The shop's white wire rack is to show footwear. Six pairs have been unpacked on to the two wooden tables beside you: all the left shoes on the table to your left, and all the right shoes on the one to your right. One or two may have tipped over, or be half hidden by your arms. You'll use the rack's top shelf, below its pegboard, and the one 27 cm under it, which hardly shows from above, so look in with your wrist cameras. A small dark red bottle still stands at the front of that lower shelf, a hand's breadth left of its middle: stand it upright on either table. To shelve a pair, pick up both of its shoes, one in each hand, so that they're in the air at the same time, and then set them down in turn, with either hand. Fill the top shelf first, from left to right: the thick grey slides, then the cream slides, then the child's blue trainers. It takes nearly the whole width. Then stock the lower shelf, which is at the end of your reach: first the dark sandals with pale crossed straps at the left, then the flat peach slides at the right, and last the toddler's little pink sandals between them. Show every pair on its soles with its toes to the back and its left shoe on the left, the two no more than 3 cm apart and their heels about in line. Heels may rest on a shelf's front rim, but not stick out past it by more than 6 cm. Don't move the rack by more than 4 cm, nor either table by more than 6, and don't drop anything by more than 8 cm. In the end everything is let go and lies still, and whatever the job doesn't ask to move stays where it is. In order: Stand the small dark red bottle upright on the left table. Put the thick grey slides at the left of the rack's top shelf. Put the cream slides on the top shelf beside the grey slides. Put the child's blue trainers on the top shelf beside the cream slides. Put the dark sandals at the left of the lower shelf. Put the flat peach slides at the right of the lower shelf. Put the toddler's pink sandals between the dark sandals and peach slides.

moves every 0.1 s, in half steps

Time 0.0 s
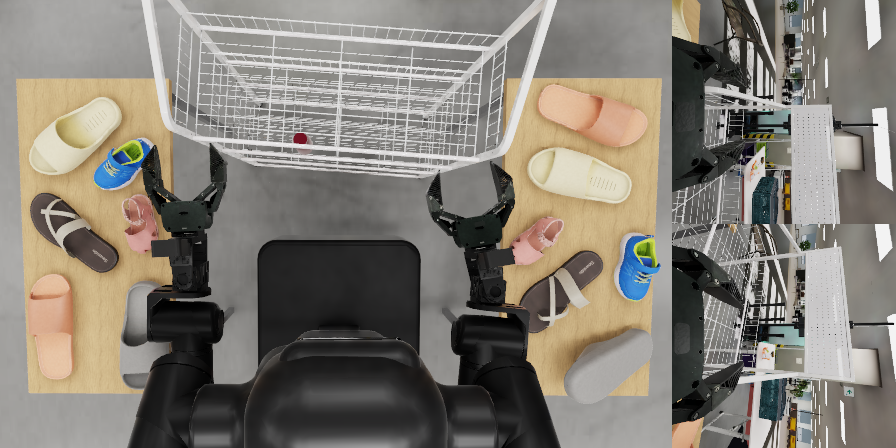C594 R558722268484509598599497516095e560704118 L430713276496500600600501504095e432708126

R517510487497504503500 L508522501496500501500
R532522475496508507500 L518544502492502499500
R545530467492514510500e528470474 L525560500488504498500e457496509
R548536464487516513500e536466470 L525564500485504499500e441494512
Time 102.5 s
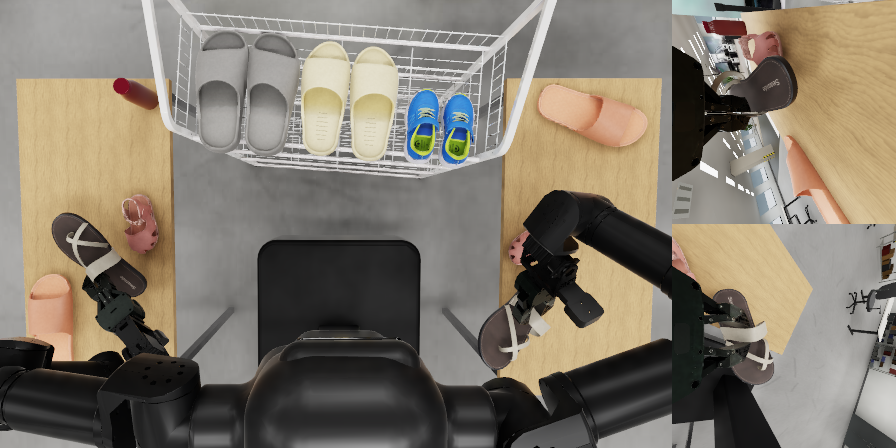C594 R606762176516571431410482461024e626654205 L357771203433545559427471438002e373676174

R439494486496522501490 L568504487501530490498e502504475
R439496494497520501490e491490520 L569502490501528490498e500500475
R436498501499518502490e488490521 L566498493501528492498
R437502512502520501490 L565496495501528492498
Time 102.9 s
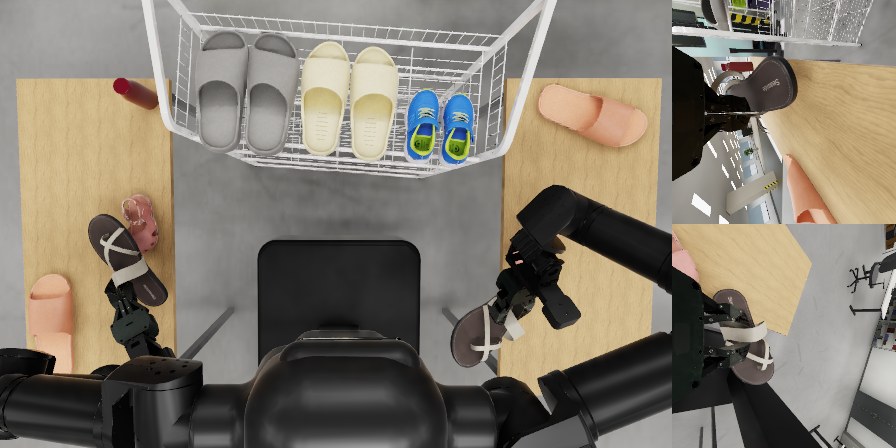C594 R594761175505570429405481474024e625653208 L370771201448548571415476454002e373676170

R438504515504522499490 L566496497500526494498
R440506522505522498490 L569500496499524496498
R439508524504522499490 L570502499501524496498
R443514529505524498490 L570512505501522498498e503508484
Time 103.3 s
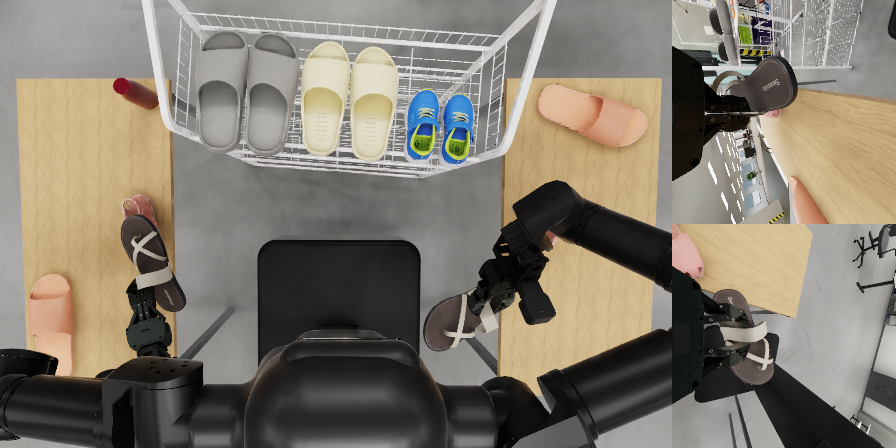C594 R579763181492573432402483492024e624653209 L386771201466549580406480473002e373677170

R443518529504528495490 L568518511500520500498e505512485
R450528534505530491490 L561526519500514500498
R457536534506532489490 L558534528499510502498
R463540534504534489490e499520497 L552534541501508504498
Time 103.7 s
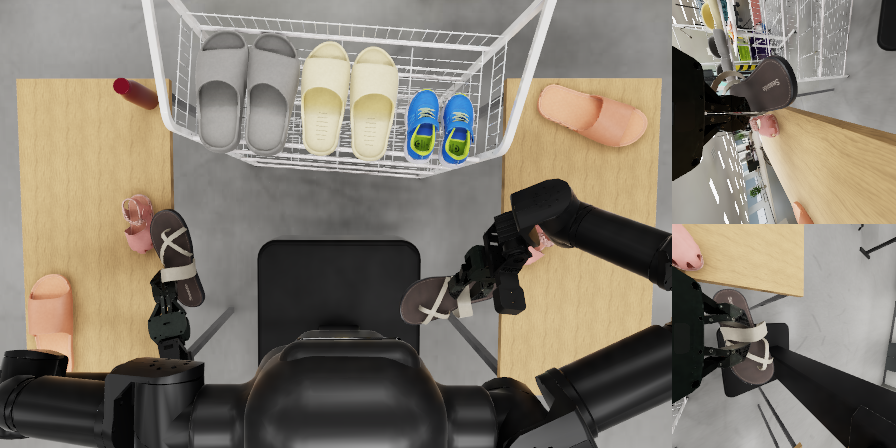C594 R568769188482577438402489515024e623655210 L398777205473549583404477482002e375681169

R467540535502536488490 L548534546501508504498
R468542538500538487490 L542534550501506504498
R471544536500536487490 L539532552501506504498
R465540535501534490490 L538530555501508504498
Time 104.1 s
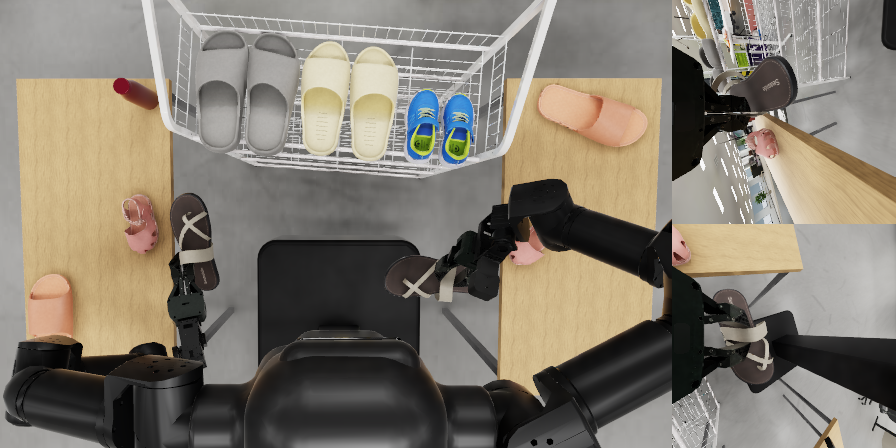C594 R562776195474579444408496538024e622658211 L405783214475549584404474487002e378686171

R457536534501534492490 L536530557501506504498e513524505
R451532532498534495490 L535530558501506504498e514524503
R449532531497534497490 L534530554498506506498
R453532533499534496490e492530504 L532528555498506506498
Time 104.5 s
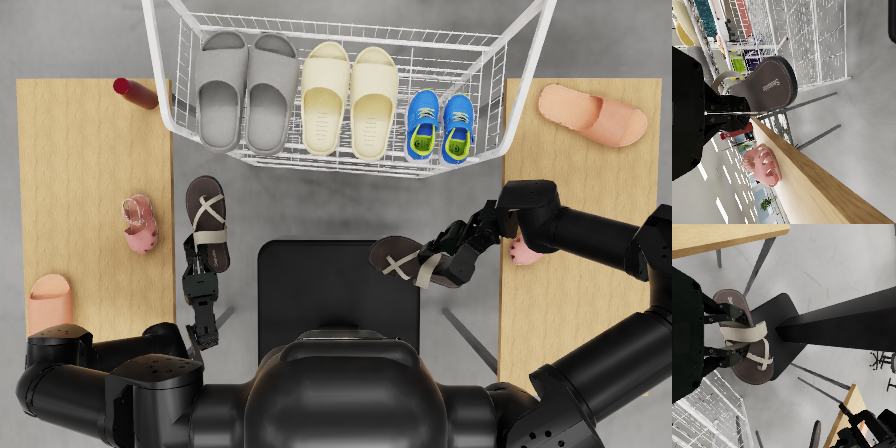C594 R551784204462580453422500563024e619663214 L412791226477549584405469492002e381691173

R451530532499532496490e491530501 L534526560499508504498
R445528530496534499490 L532526560499508504498
R443528529496532499490 L532526562499506504498
R449530533499532497490 L534526562496506505498
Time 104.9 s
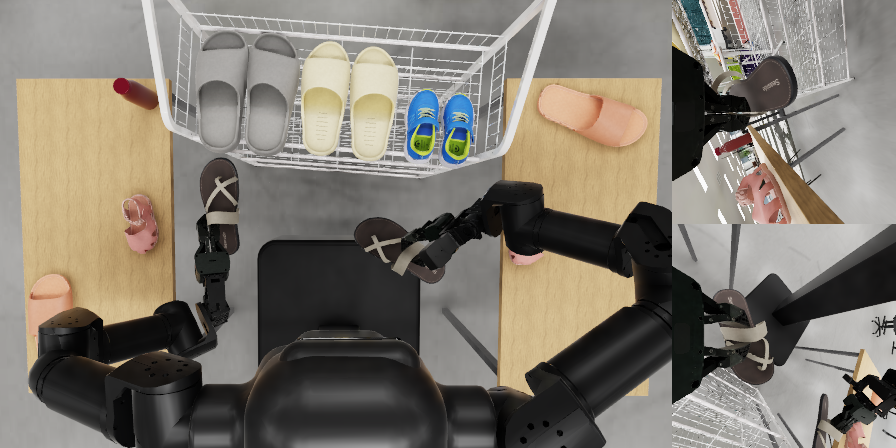C594 R539789211453580463441502580024e617668215 L419797238479551584406466498002e384696177

R449530533499532497490 L532526562496508505498
R449530531497532497490 L531524563499508504498
R447528531496534499490 L529524563497508503498
R447528531496534499490e483536500 L527524564497506503498
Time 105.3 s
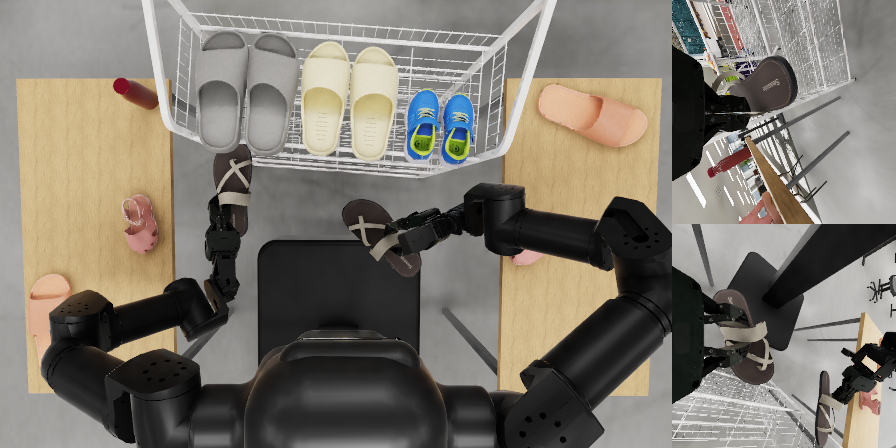C594 R528795219446580474463505593024e613674218 L424802250483553583407463504002e388700183

R449528531497534497490 L524524565496506505498
R445526532498534499490 L522524567496506505498
R445526532498534499490 L517522569496504505498e523518520
R447528531497534497490 L513522568494502504498e524518521
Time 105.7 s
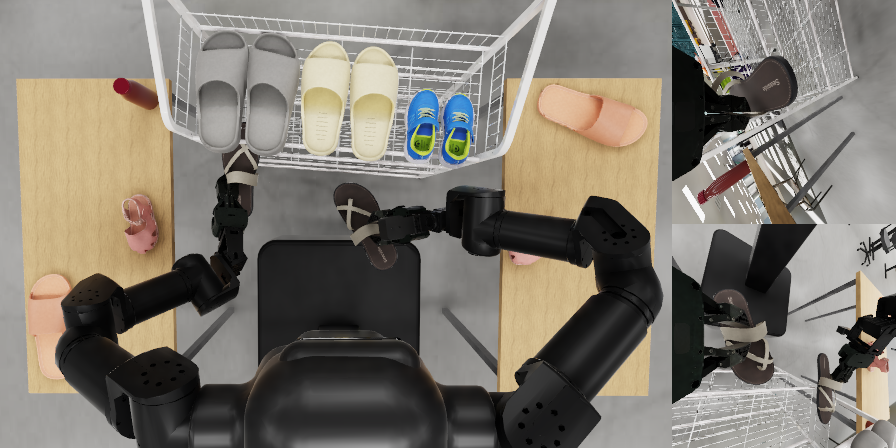C594 R518800226442580488489506599024e608681218 L428808262484556581409460509002e392703188

R447526531497534497490 L511522567494502504498
R445524532497536497490 L508520570494502504498
R447524532497536497490 L507520572494502504498
R443522531497536497490e467548491 L505518572492502504498
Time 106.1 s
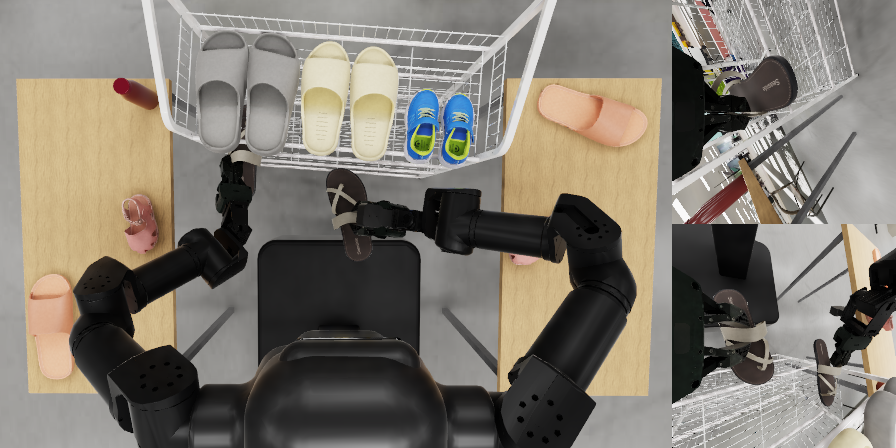C594 R507805234442582502516508598024e601689219 L430813276483560578410458514002e398706195

R445522532497536497490e464550488 L503520571492502504498
R443520529497538497490 L501520572490502505498
R447518531498538495490 L499524570488500504498
R449516527498536495490 L493528565490498505498
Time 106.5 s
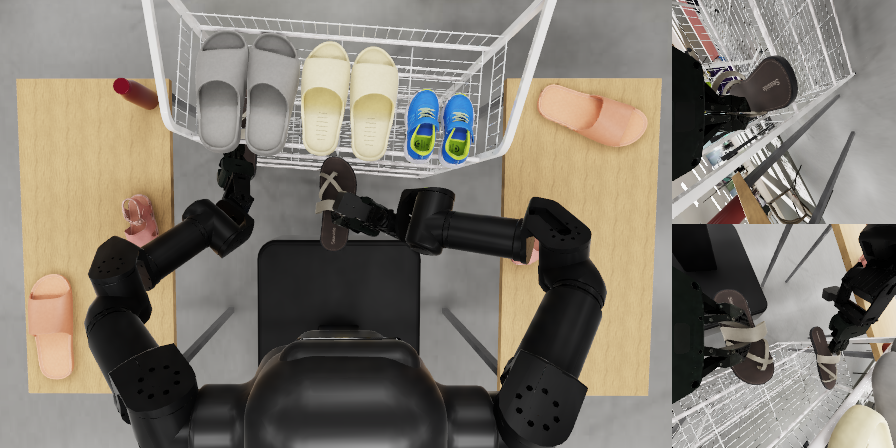C594 R496808241448584517543509590024e593698218 L430819289482566573412456518002e405708203

R454514524498534495490 L486536552492498504498
R470510513499520497490 L487526532495498502498
R473506510499518497490 L486522523
R474506514497522497490 L492524523
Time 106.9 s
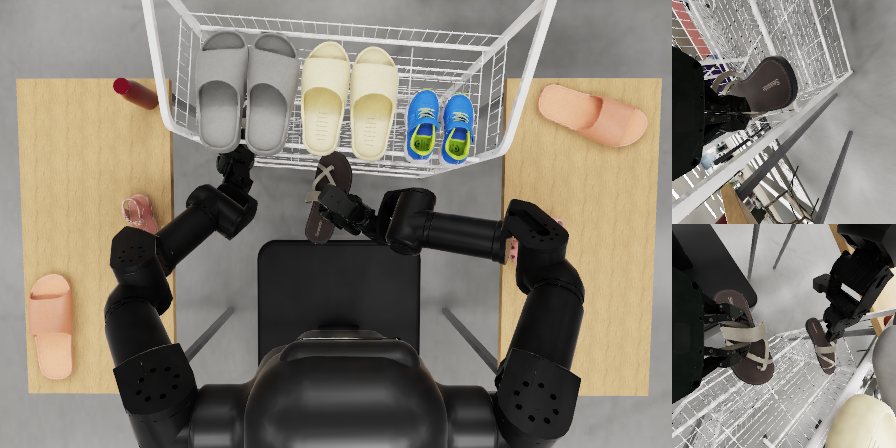C594 R489810245454585525559508580024e586703217 L428825295481569570412456519002e414710207

R465502509496518499490 L495522521
R480506510497514497490 L492516518
R490504503499508497490 L494514517
R496502499e497508490 L497512514
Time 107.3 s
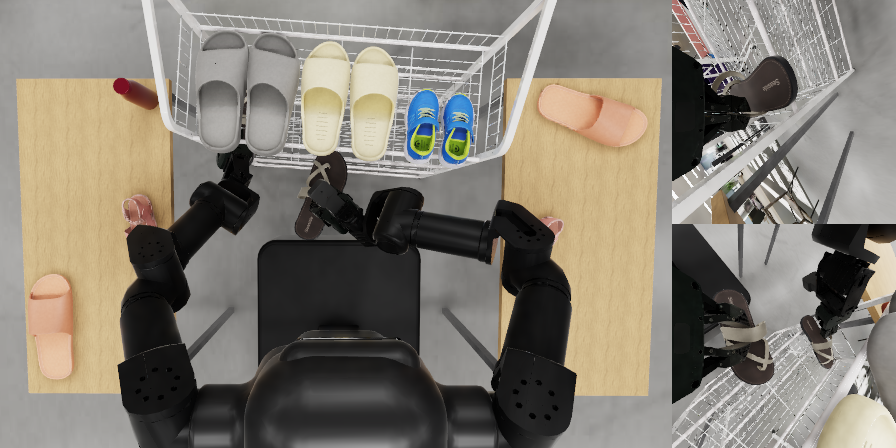C594 R486810247457586528566508575024e582706216 L427829298481569570412456519002e421713209

R498502495 L498510512
R498502495 L497508509
L498506512
L498508512
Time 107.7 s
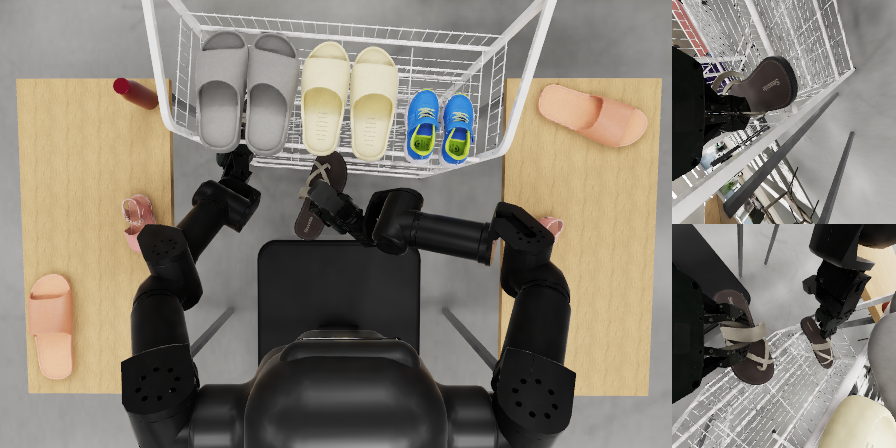C594 R486810247457586528566508575024e582706215 L427831300481568570412456519002e426714210

L499504510
L498502506500500500518
L501498504500500500518
L505498504502500501515
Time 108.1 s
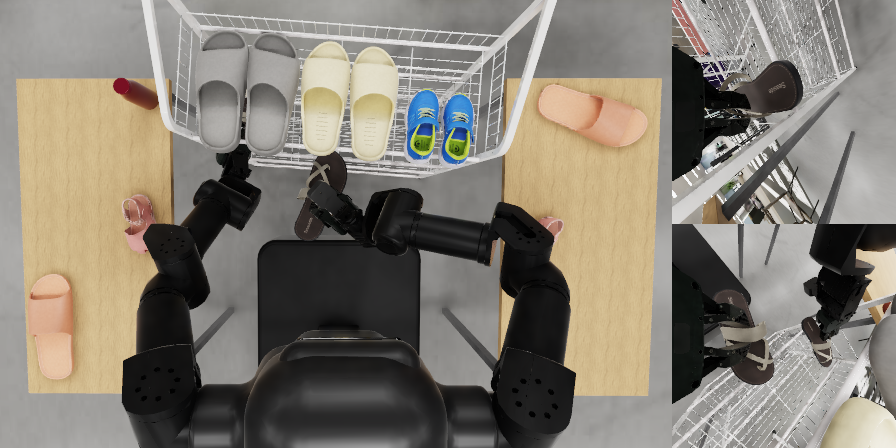C594 R486811247457586528566508575024e582707215 L426831301480568570412455519016e429714210

L504500501500500500506
L504502499
hold
hold
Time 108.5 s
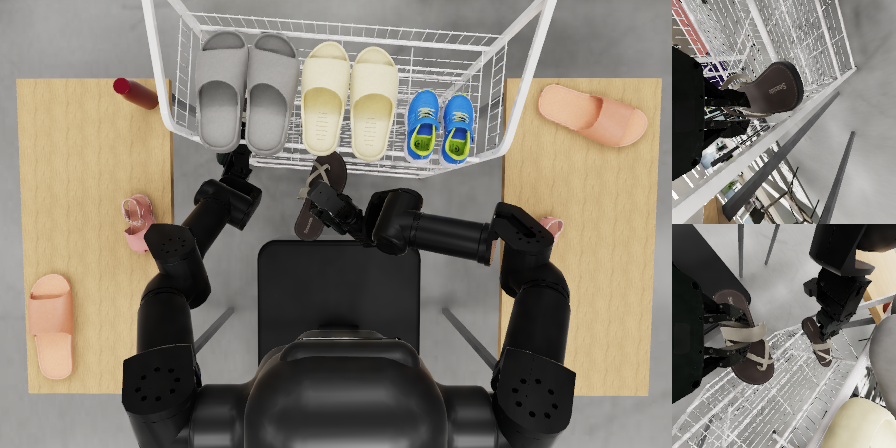C594 R486811247457586528566508575024e582707215 L426831301480568570412456519019e428714210

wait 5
L502488488
L506478477
L513468462
L529462453
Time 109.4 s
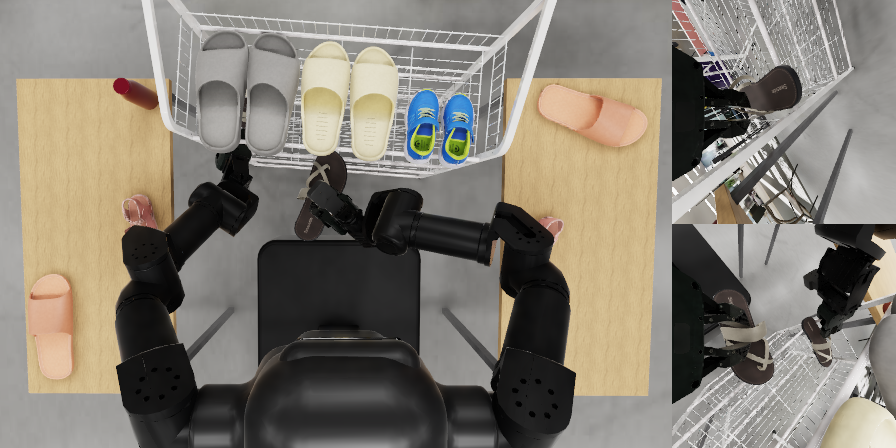C594 R486811247457586528566508575024e582707215 L426826296479568570413455518020e416711207

L535468447499506496500
L545478442501508492500
L543490436497508490518
L537496435495508490518
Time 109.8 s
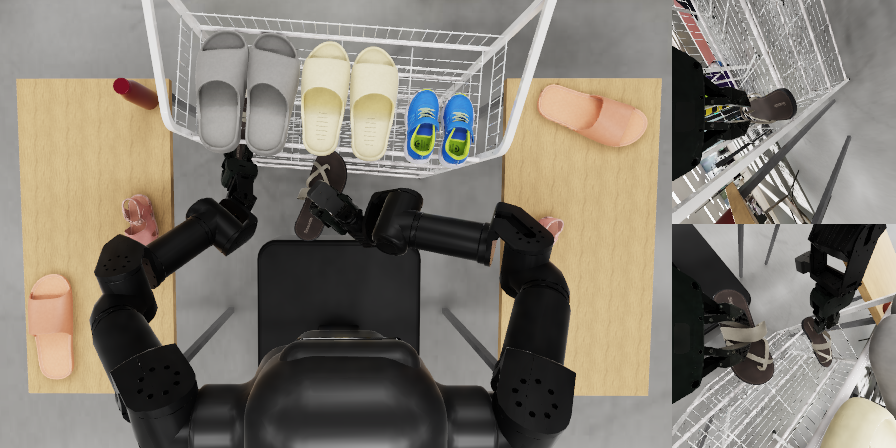C594 R486811247457586528566508575024e582707215 L434821285486569571411459522028e406708202

L533498435494508492529
L532500431494508492520
L533498433494508492528
L532498433494508492519
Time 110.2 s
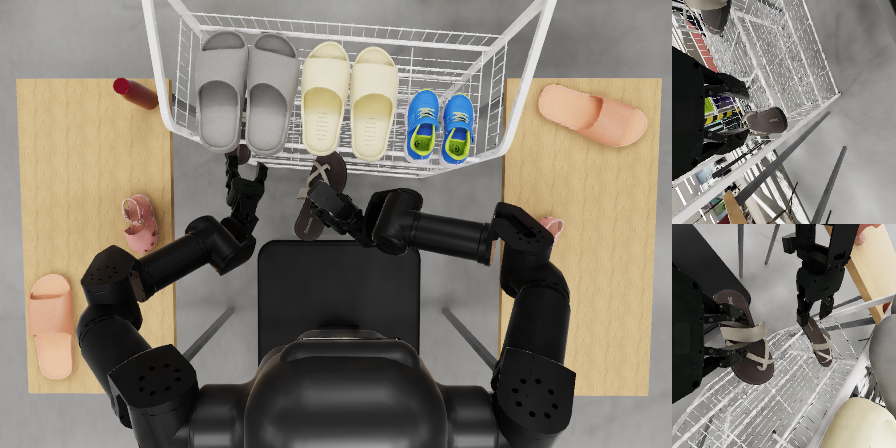C594 R486811247457586528566508575024e582707215 L439821273493573568410465528055e400707198

L531498434494506492527
L530498432492506491519
L533496433492508491524
L531496434492506491517
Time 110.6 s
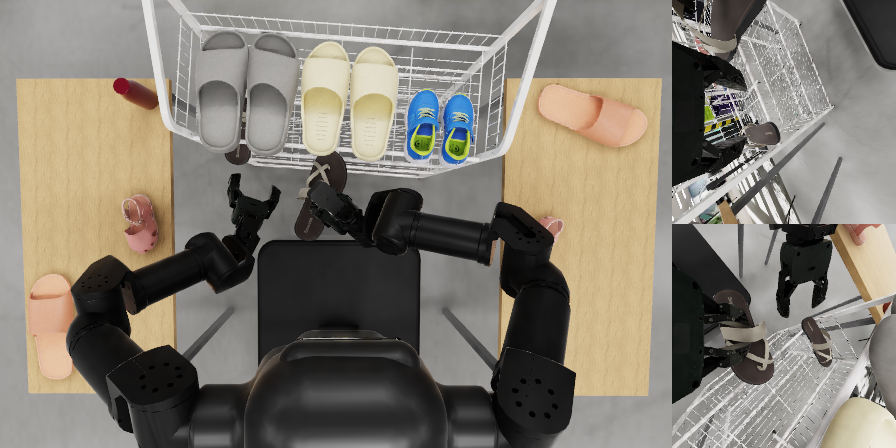C594 R486811247457586528566508575024e582707215 L447820259501576565410473534087e396705194

L535496434493506489511
L533494435492506491505
L537494436492506491500
L542494440492506491500
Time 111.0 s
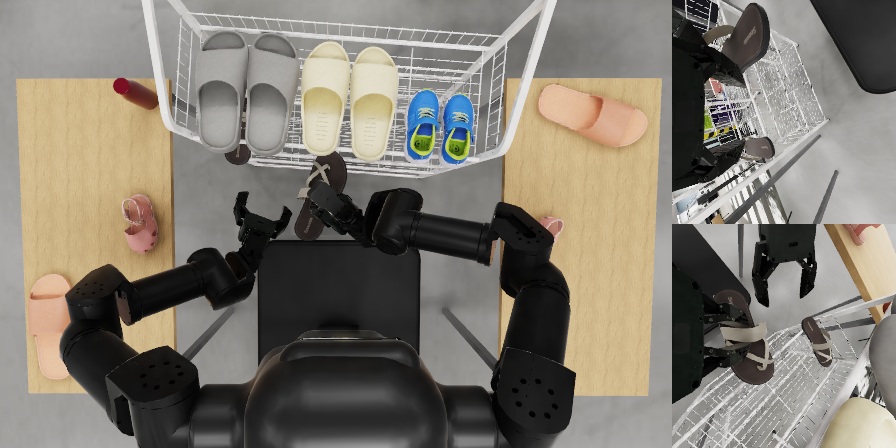C594 R486811247457586528566508575024e582707215 L454819246509579561410481539095e394704190

L547494444492504491500
L549494449493502489500e501508477
L555498451493502489500e505512479
L559498452493504489500
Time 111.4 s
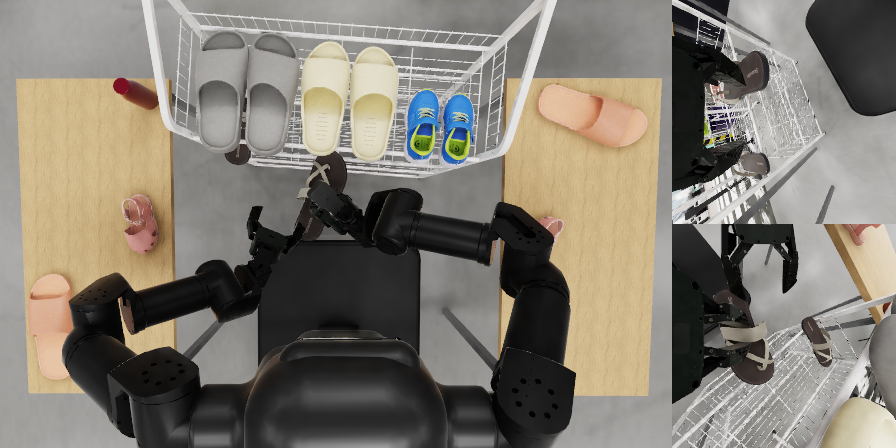C594 R486811247457586528566508575024e582707215 L464819237516581556410489541095e394705187

L555498462492504491500
L546500465494502494500
L539500471496502494500
L520500479
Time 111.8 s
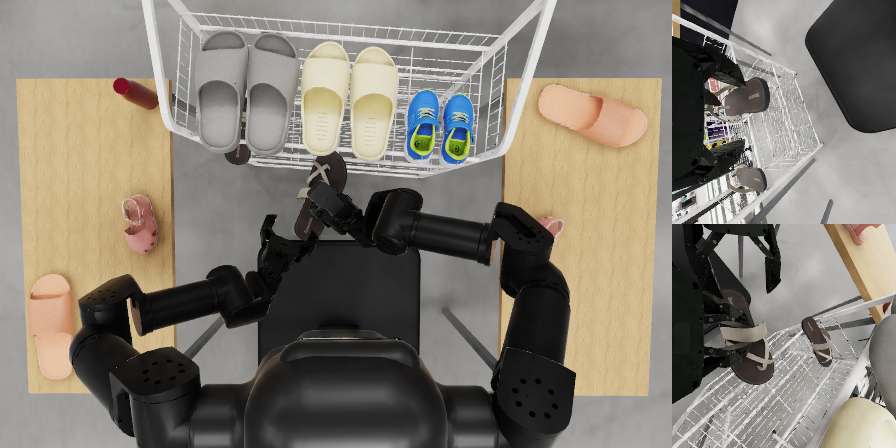C594 R486811247457586528566508575024e582707215 L472818231520582553410495543095e396707186

L516500484497500497500
L518500483
L522500484497502497500
L517500487
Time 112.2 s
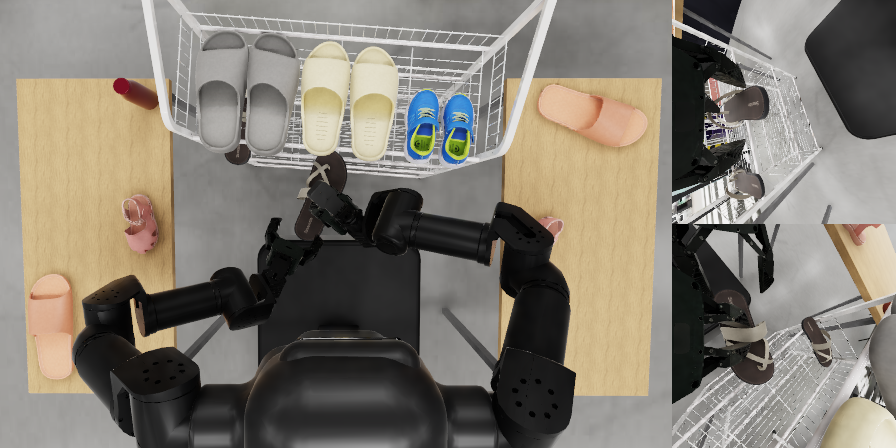C594 R486811247457586528566508575024e582707215 L476819229522583552410497543095e397708186

L513500487499500497500
L515500488
L513500487497502497500
L512500489
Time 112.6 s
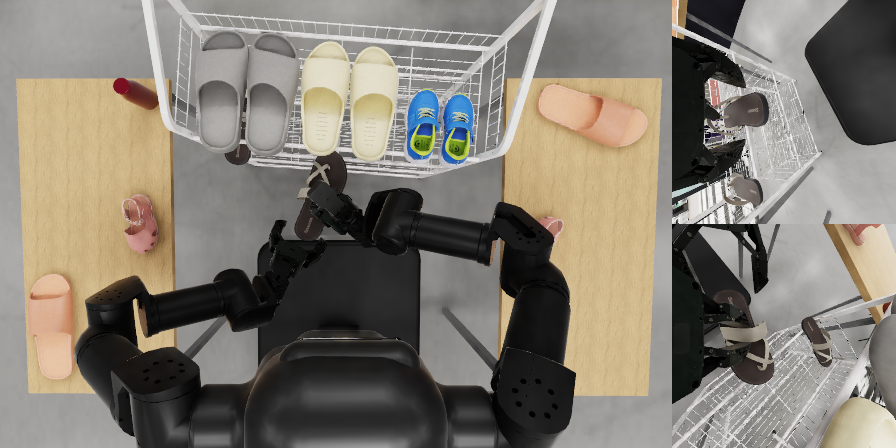C594 R486811247457586528566508575024e582707215 L479819227524583551410500544095e398709186

L504500493
L502500494
L501500496
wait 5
L509506510490494499500
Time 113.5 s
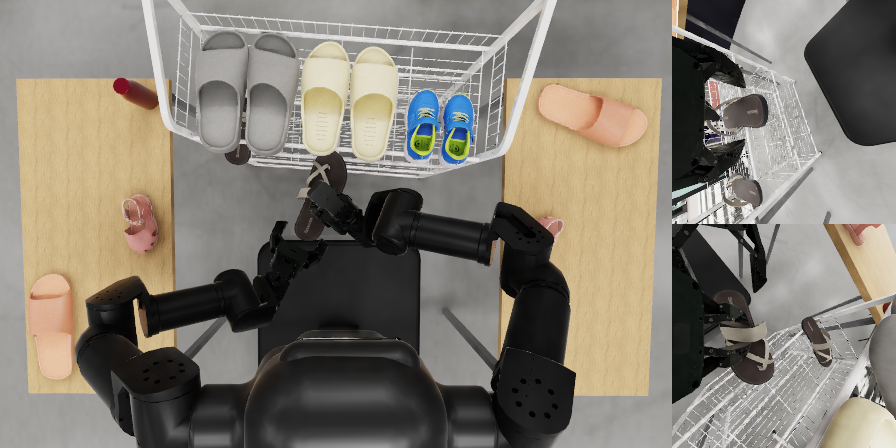C594 R486811247457586528566508575024e582707215 L479819225524584549410501543095e399709186

L519512519480488495500
L518514534491492497500
L504522525
L500524513
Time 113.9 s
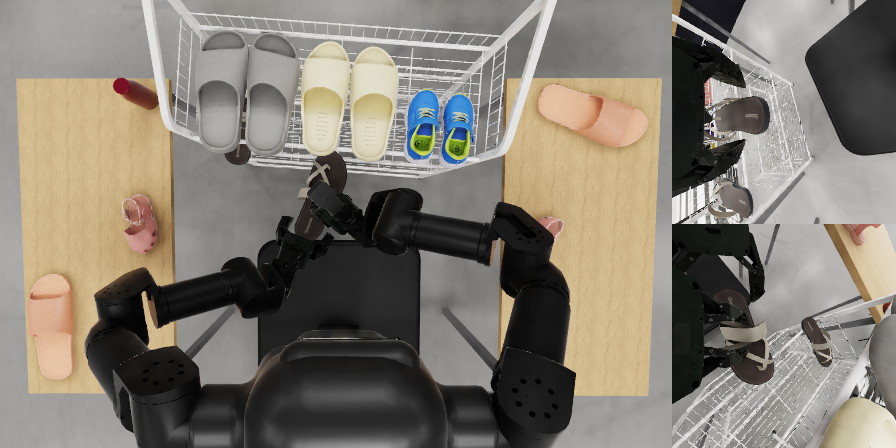C594 R486811247457586528566508575024e582707215 L483822229524587544408505540095e402711188

L500520513
L499516515
L500514513
L500512513
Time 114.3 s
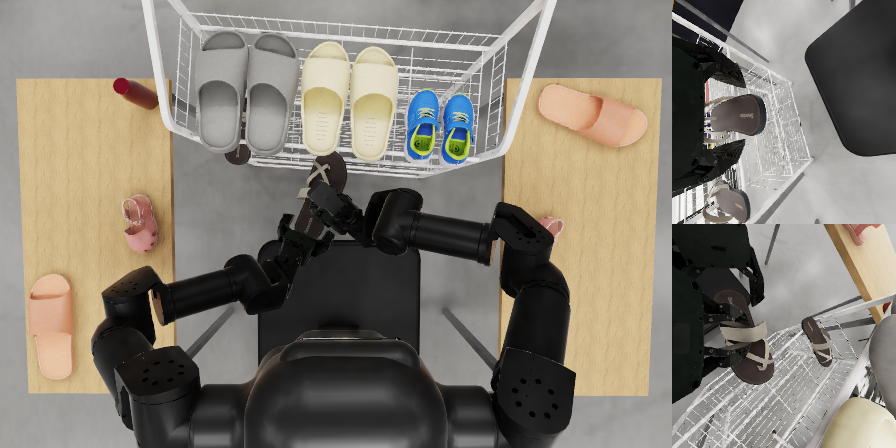C594 R486811247457586528566508575024e582707215 L483826230523587544408505540095e405713189

L500512513
L499512515
L498508512
L499502508500498500463
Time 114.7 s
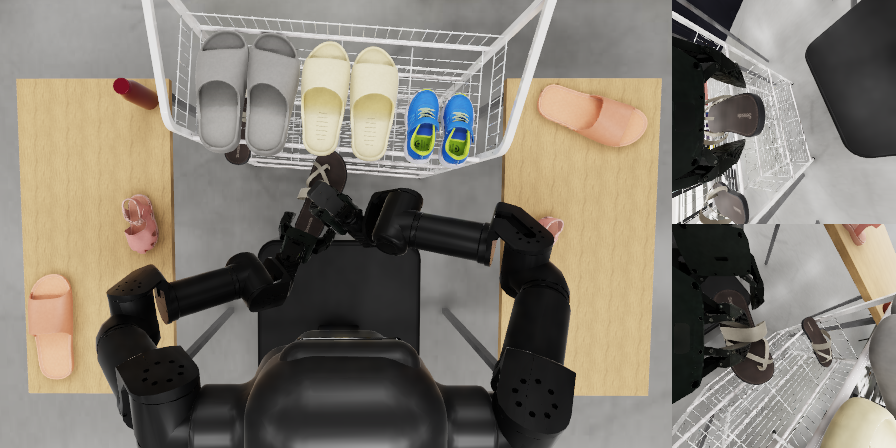C594 R486811247457586528566508575024e582707215 L484828232523587544408505539092e406714189

L498500506500498500463
L498500506502500501470
R496498499 L497502503500500500485
R496496499 L497502503500500500486
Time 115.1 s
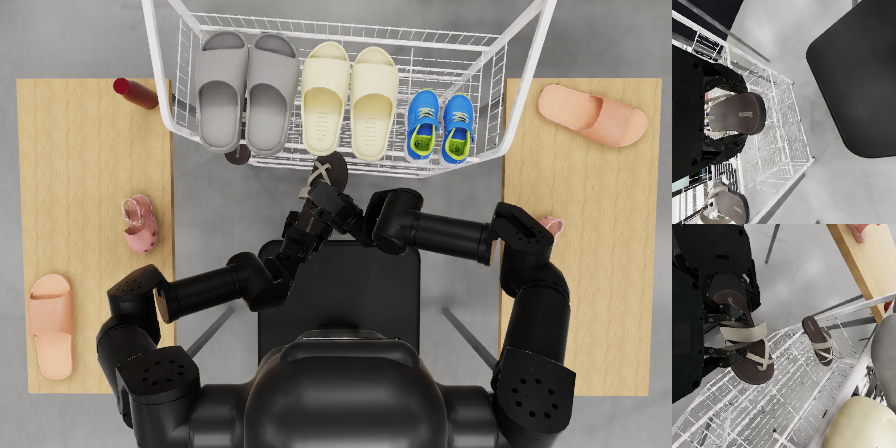C594 R486811247458586528566508575024e582707215 L484827232524587544408505539073e407714189

R496496499 L497502503500500500486
R496498499 L497502503
R496498499 L495502502
R496498499 L495502502
R496498499 L495502502
R496498499 L495502502
R496498499 L497502503
R496498499 L497502503
L495502502
L497500503
R498498499499498502523 L497500503
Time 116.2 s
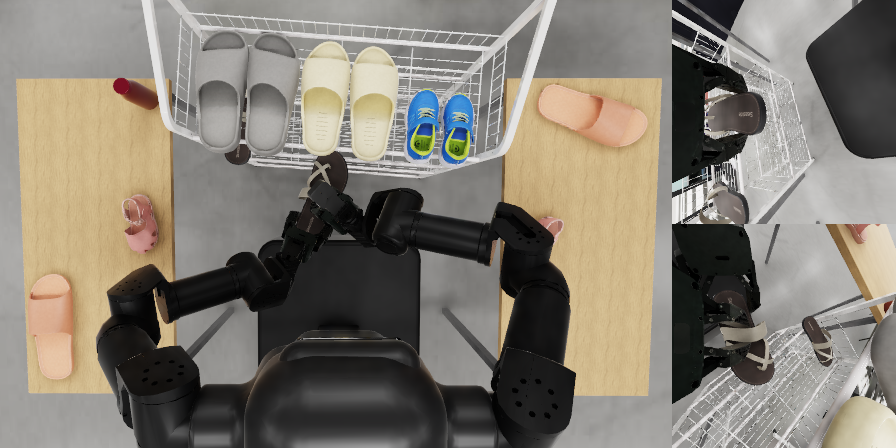C594 R486811247457586528566509575025e582707215 L484828232524587544408505539073e407714190

R498498499500498500523 L497502503
R501500503501500498519 L497500501
R515510505501502496508
R517510506
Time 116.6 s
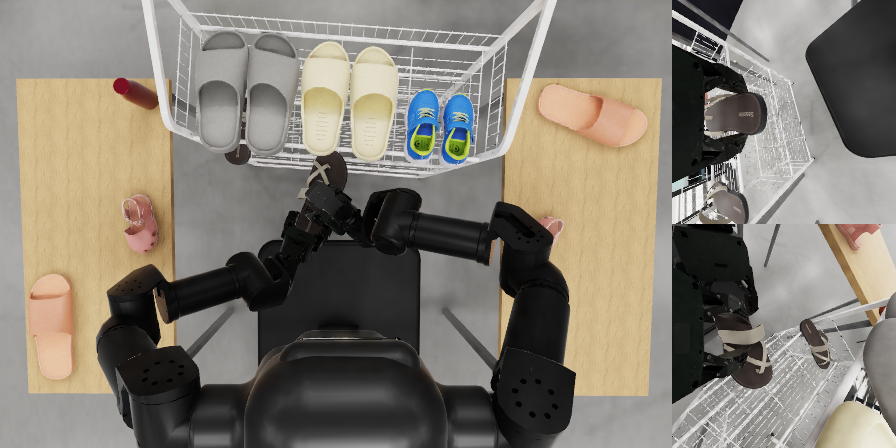C594 R484810247456586527565509575045e582706215 L484828232523587544408505539073e406714189

R514508503
R508504503
R504504499
R504502499
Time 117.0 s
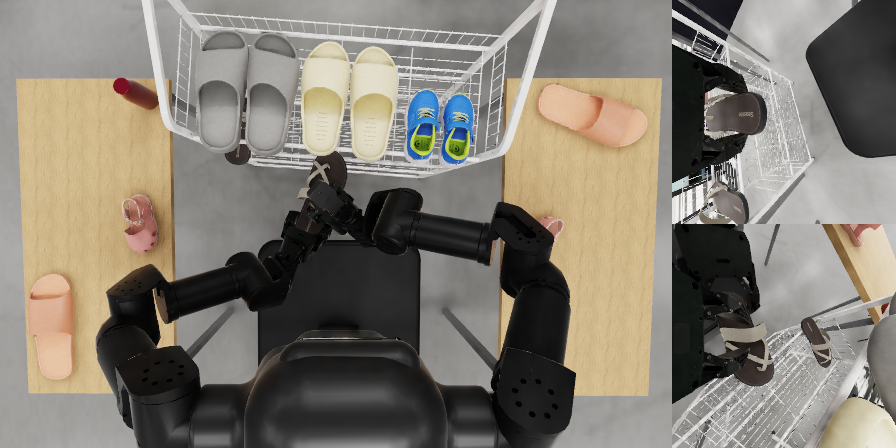C594 R485810247457586528566509575045e582706215 L484828232523587544408505539073e406714190

hold
R511480493
R517458487
R529452489501494504500
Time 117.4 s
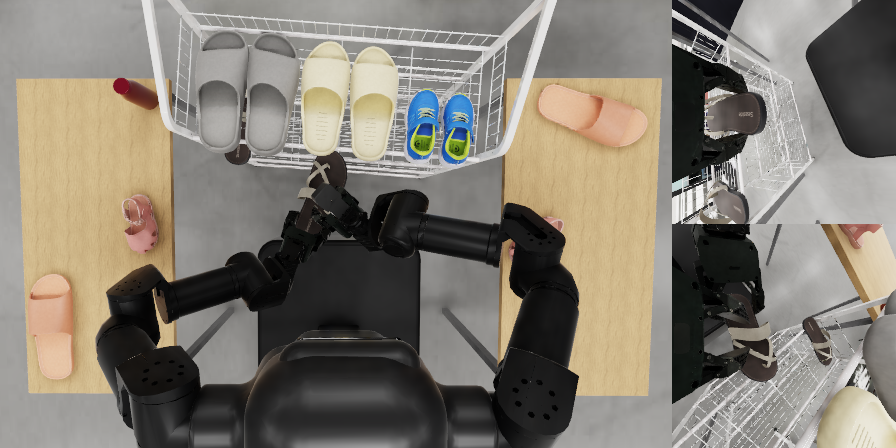C594 R489807245458586528566508575045e586705215 L484828232523587544408505539073e406714190

R536454493501490511500
R555476500501492509500
R561492502502492507500
R563502501501494504496 L494498523504496501490
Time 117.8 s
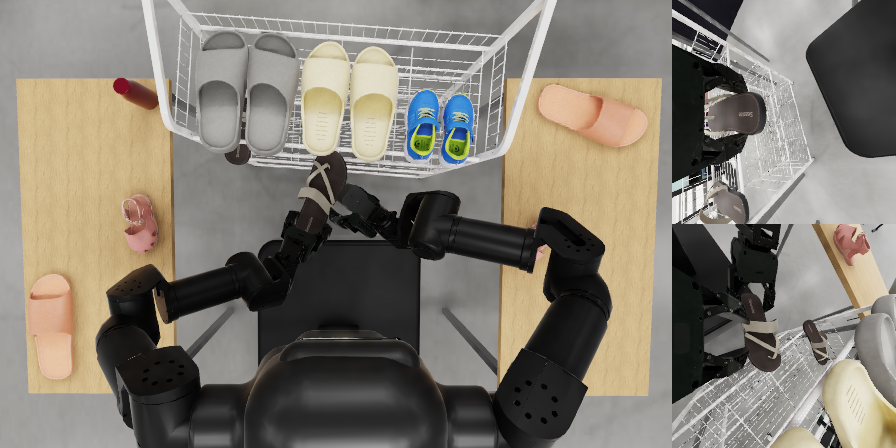C594 R501802245451583525560512579045e599698212 L483828233523586544408505539073e406714190

R564504503501494504500 L488494549508492501490
R563504502501494504492e544482471 L478494564508490501490
R568506504499496502493e540484469 L474496565506490502490
R563504501499496502491 L471500566504488501490
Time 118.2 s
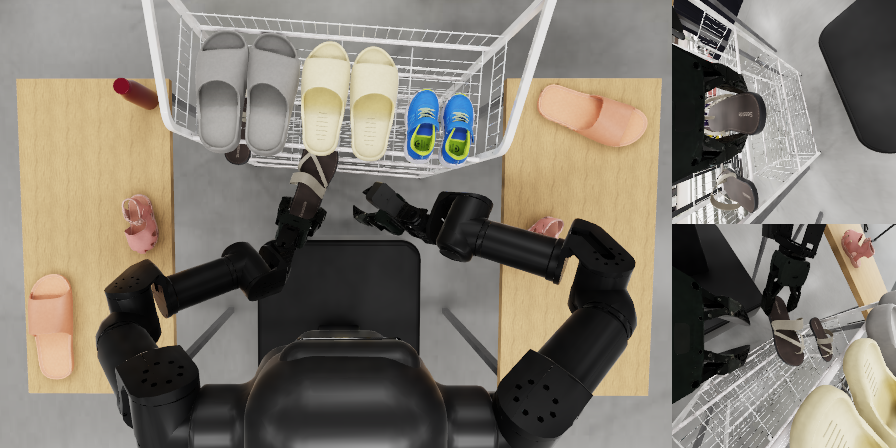C594 R514803245448582523556513582037e608694207 L479827245519584550406502533073e407713192

R564502505501496503494 L471500566504488501490
R567504502499496502491 L470500564503488503490
R570504505499496502494 L470502564503488503490
R568504504501496503491 L470502564504488501490
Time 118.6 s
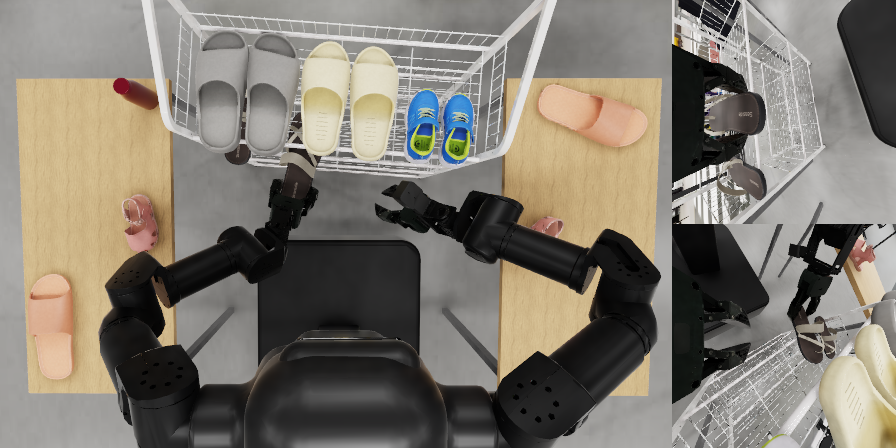C594 R526804245445581521553514584029e614689203 L473827256514584553403500526073e408713195

R570504505502496501494 L468502563504488501490
R570502501500496500492 L468502563503488503490
R569500502502496501494 L470500564503488503490
R569500502502494501492e520486471 L468504563502486501490
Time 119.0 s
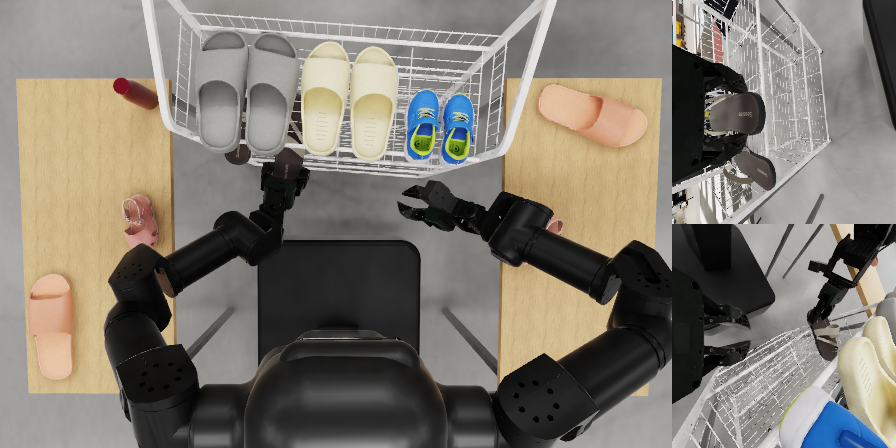C594 R542804245443580519549514586020e620685198 L466827271508582556401498516073e412713199

R570500501500494500494e519488470 L466510562502484501490
R569496502500496500492 L473528554499488502490
R568494504502496501494 L480546546
R571494503502496501494 L481548536
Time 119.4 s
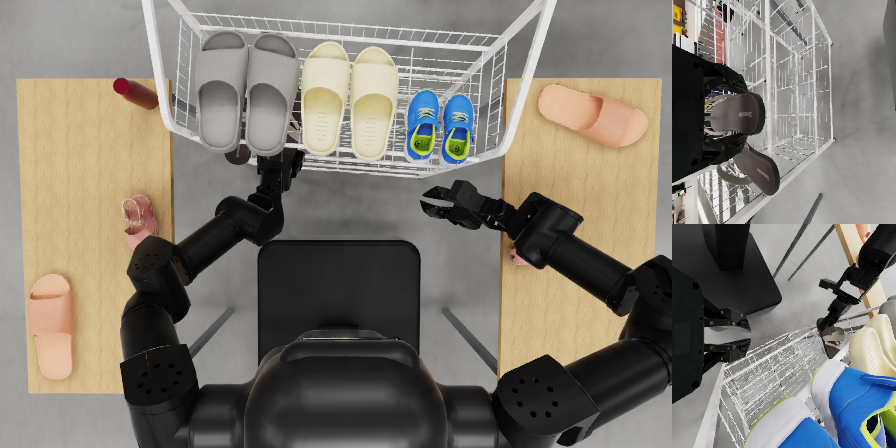C594 R556803245442580517545514588011e623681194 L462833281505582557401499511073e420715203

R571494501500496500500 L477544530
R570492501501496498500 L483534524
R569490502501494498500 L485526518
R567484508501494498492 L488514511500498500517
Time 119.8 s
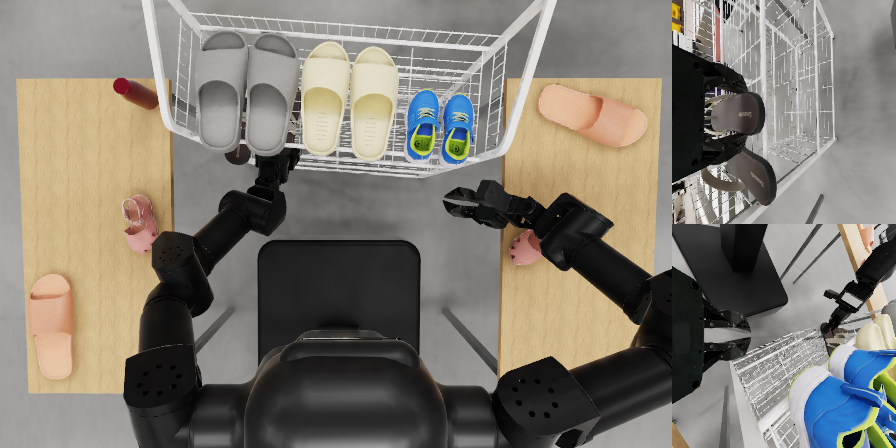C594 R569801245442580514541514590005e626678191 L460839286504582557401498510074e430717206

R569482513501496496492 L492506504500498500517
R540488512 L498502499500500500514
R533488515501498498500 L503502499500500500506
R531482515
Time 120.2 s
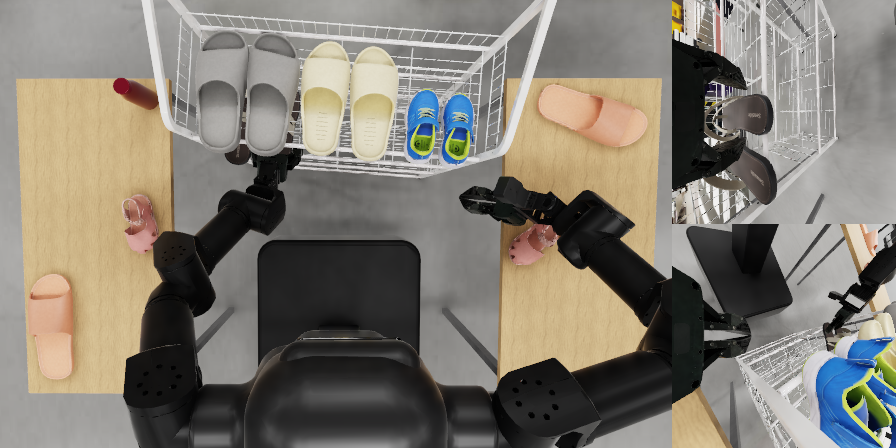C594 R578799246442581512539514591000e627676190 L459839286504582557400498510089e431717206

R539482522501498496500 L501502496
R523490514
R514490515
R516490514498498499500
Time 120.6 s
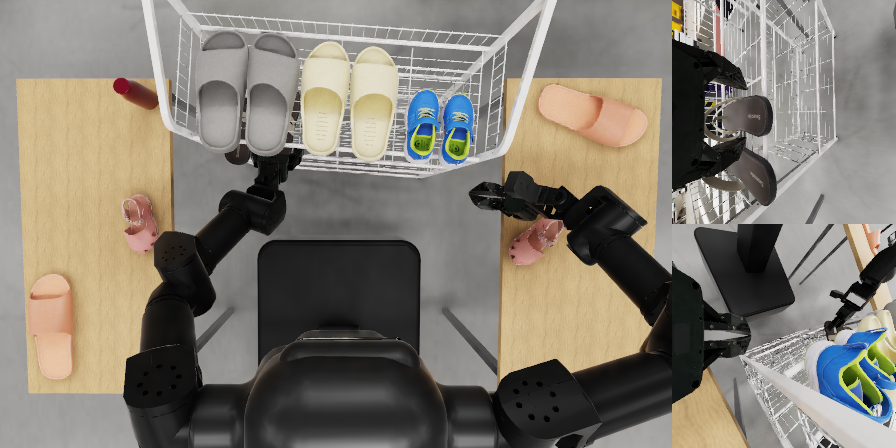C594 R583797248443582511538514591000e627674190 L460839286504582557400498510089e431717206

R518488517
R514490515501500498500
R511492512
R511492512501498498500
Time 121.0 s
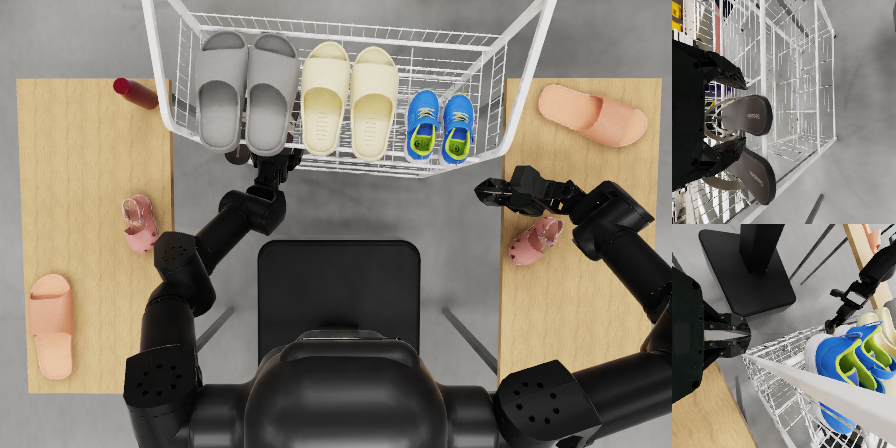C594 R586795250444582510538514592000e627674191 L460840286504582557400498510089e431717206

R513492513
R511492512
R506496508
R500496506
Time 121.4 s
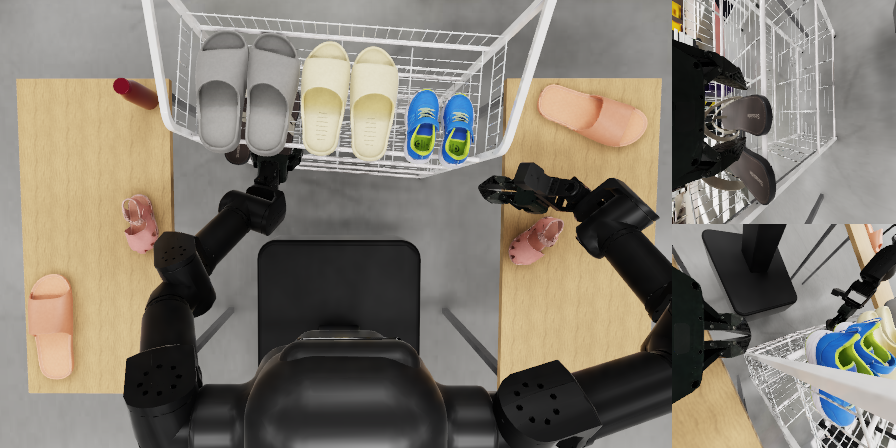C594 R588794252445583510537514592000e627673191 L459840286504582557400498510089e431717206

R499498504
R499498504
R499498504
R497498503
R497498503
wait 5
R512494519499498496500 L500482487
R528488537498496493500 L500464475
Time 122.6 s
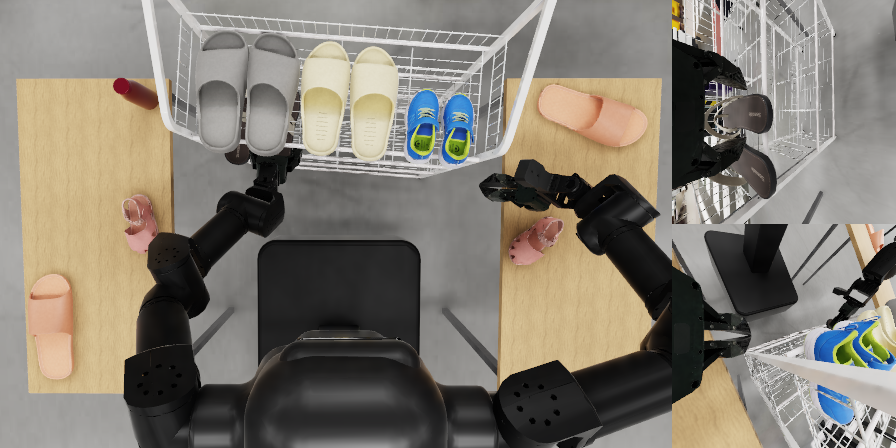C594 R588794253445583509536514592000e627673192 L459838285503582557400497509089e428717205

R538480555499498491500 L505454468501498498500
R541480559499502489500 L514448465500496494500
R541480560501502485500 L507462468503484486500
R544482557501502485500 L496474473505472480500
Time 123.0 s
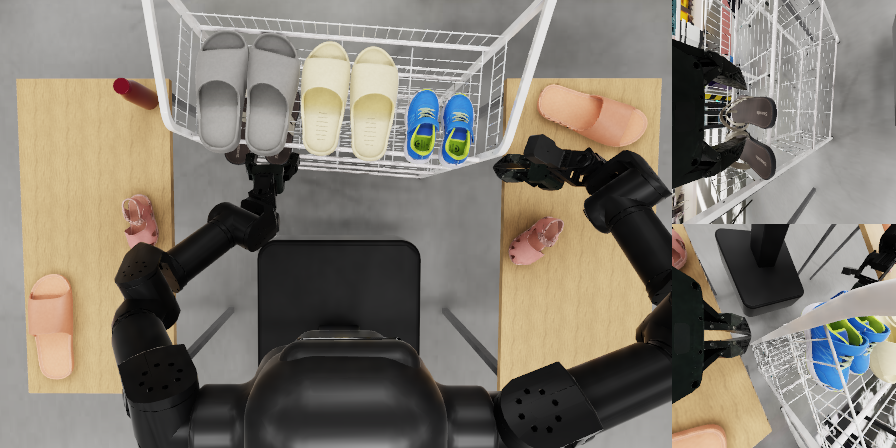C594 R596790265453588508537512592000e625673197 L457829278502581558400503499089e413714198

R546484558503504484500 L487484464503468480500
R551488554502506482500 L475486462500466481500
R550488551502506482500 L472488459500466483500
R552490552505506480500 L470486458500466483500
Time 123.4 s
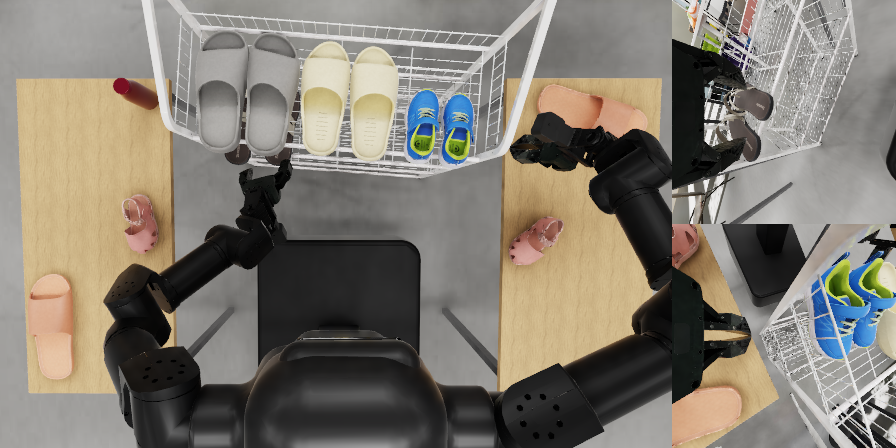C594 R606787276464593511541505591000e624672202 L452826269498581558405516474089e408715189

R555490549505506480500 L467486453500464483500
R556490547503508480500 L466484452499464485500
R558490547503508478500 L466484450499466485500
R556490547505508479500e488508517 L464484452500464483500
